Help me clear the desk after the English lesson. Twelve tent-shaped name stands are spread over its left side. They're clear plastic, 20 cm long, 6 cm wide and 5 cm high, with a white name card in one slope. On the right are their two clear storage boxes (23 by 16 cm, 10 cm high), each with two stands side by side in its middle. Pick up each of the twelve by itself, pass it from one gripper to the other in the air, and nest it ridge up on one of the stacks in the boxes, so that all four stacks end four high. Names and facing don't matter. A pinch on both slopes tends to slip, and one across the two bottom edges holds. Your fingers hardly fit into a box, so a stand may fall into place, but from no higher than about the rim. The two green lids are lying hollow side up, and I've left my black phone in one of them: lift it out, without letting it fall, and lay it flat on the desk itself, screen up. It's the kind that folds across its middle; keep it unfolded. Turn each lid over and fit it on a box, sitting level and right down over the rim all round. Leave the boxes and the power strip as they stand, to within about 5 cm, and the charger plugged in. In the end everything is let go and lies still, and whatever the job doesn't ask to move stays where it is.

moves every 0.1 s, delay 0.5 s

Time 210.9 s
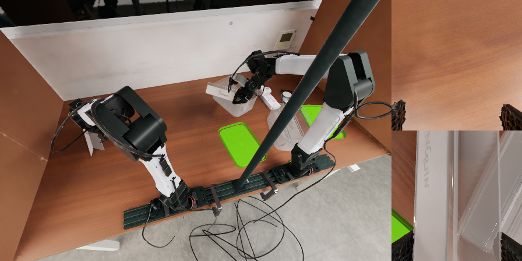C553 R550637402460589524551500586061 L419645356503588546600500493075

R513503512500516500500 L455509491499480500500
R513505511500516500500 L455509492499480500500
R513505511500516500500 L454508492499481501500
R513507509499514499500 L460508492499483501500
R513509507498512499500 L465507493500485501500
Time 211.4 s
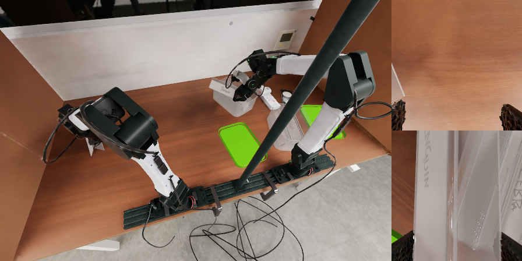C553 R552637407464588531565500576061 L406648353493589546598499517075

R512509507499510498500 L469506495500488501500
R510509507499509498500 L472506495499490501500
R509509506499507498500 L475505496499491502500
R508508505499507499500 L477505496499492502500
R508506506500506499500 L478505496500493502500
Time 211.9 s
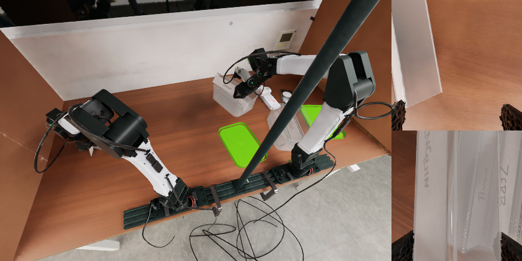C553 R554636411467587538576501565061 L393651351484589542592498538075

R508506506500506499500 L477505496500493502500
R509507505499506498500 L478505496499494501500
R508507504499505498500 L480505497499495502500
R508506504499504498500 L483504497499496502500
R507505504500503498500 L486505497499497501500
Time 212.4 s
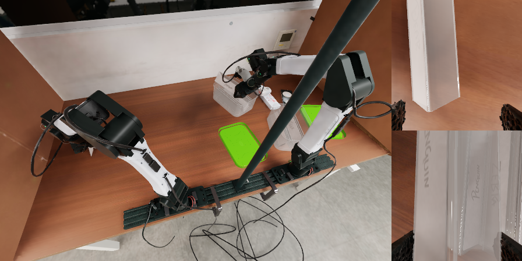C553 R555637412470587539580501560061 L388652350480589540588498547075

R506504504500503498500 L487505498499497501500
R505504503 L487504498
R503502502 L488504498
R502501501 L488504498
L491504498
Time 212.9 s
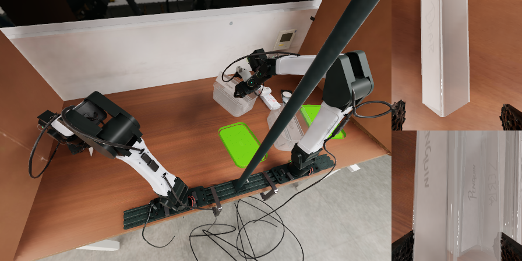C553 R556638413471587540582502557061 L385652349478589540586498551075

L494502499
L496500500
L498499501
hold
hold
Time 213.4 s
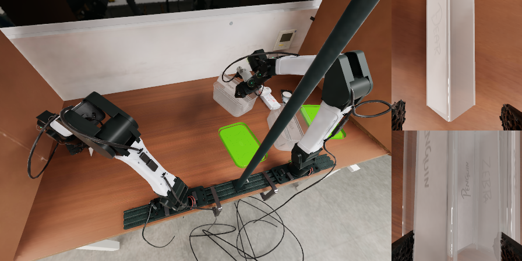C553 R557639414473587540584500555061 L383653349477589539585499552075

hold
R500504499497499499500 L498505503
R500506499495499497500 L497510505
R499509500491498494500 L495520509
R497506505491497493500 L495526513500499499500
R495501509492496493500 L496528514
R495501508492495492500 L498526514
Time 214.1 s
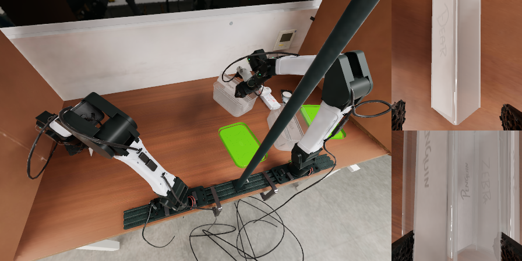C553 R557639414473587541584500555061 L381653349476589538585500553075

R494501507494495493500 L501519514
R493501507496495495500 L503513513
R494502506498496497500 L504511509
R494504505500496498500 L504511507
R495502503501497499514 L505510506499501499495
